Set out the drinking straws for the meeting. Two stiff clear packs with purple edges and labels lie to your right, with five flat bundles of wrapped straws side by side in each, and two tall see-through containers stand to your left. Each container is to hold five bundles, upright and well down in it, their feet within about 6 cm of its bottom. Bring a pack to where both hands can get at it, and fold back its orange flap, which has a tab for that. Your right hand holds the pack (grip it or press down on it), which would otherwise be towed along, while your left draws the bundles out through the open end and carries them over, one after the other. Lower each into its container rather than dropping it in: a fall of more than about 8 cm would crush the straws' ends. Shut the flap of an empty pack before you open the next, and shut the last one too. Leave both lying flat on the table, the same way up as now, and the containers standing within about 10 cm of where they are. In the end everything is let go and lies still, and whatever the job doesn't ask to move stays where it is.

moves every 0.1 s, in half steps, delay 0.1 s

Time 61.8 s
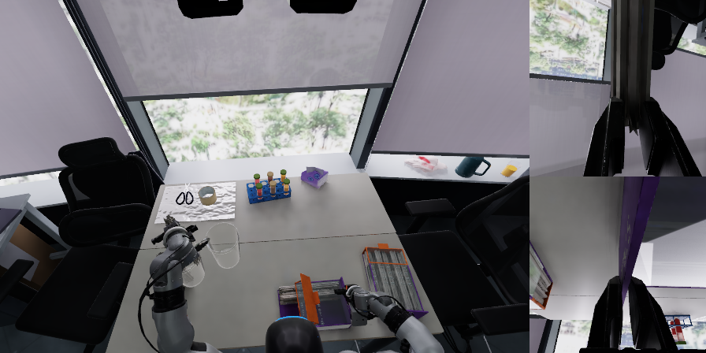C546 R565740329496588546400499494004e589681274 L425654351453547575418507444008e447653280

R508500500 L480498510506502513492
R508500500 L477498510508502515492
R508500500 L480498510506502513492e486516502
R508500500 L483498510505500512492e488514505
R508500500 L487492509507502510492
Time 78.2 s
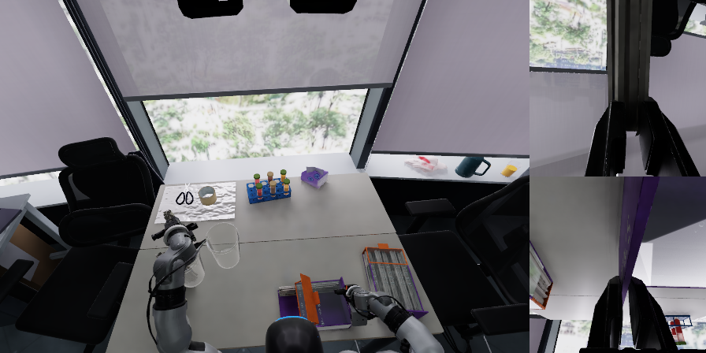C546 R565740329496589546400499494004e589681274 L424654355451539578416503446007e445655281

R508500500 L481502509507500510493
R508500500 L485502508504500507493
R508500500 L493500504
R508500500
R508500500
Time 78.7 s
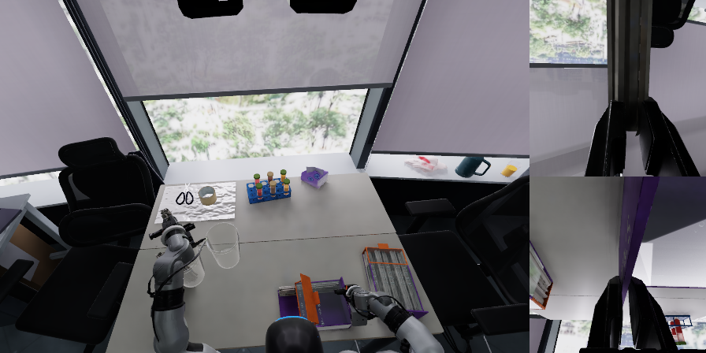C546 R565740329496589546400499494004e589681274 L421654356451534580415500448007e444656280

R508500500
R508500500
R508500500
R508500500
R508500500
R508500500
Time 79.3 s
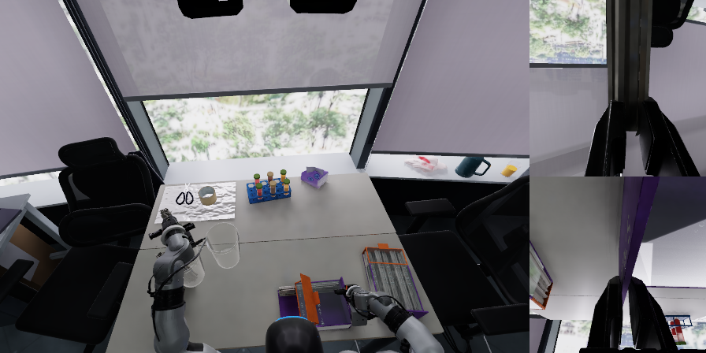C546 R565740329496589546400499494004e589681274 L421654356450534580415500447007e444656280

R508500500
R508500500
R508500500
R508500500
R508500500 L499530501
R508500500 L497560503
R508500500 L501572504
R508500500 L510568508501504499493
R508500500 L507570507
R508500500 L504560504
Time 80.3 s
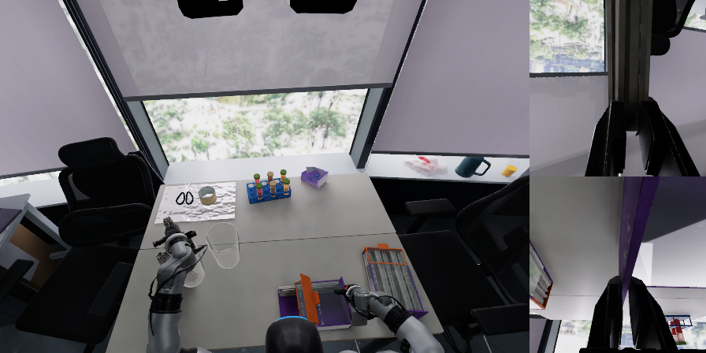C546 R565740329496589546400499494004e589681274 L419667357449535579416500446007e438662278

R508500500 L504558504501504499493
R508500500 L503562506
R508500500 L501548504
R508500500 L504544504
R508500500 L501550504504502499493
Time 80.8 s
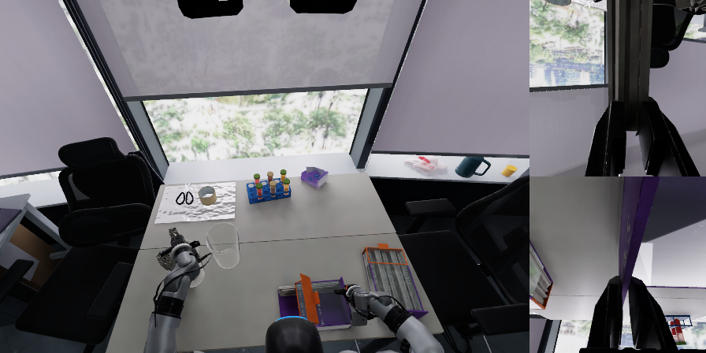C546 R565740329496589546400499494004e589681274 L419682357450537578416500446007e435668276

R508500500 L496562501504500496493
R508500500 L496554501506502495493
R508500500 L494544497509502495493
R508500500 L492538494509502495493
R508500500 L492530494509502495493
